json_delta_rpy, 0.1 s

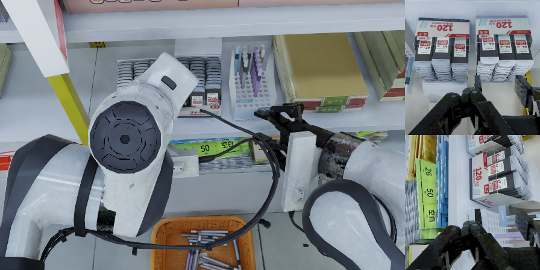R 390 -107 107, 69 58 -44, 55 -3 83, 46. L 417 103 177, 70 2 -72, -3 100 0, 45. Camera -3 33 718, 52 -3 -85, -6 -100 0

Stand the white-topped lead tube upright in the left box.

{"done": true}
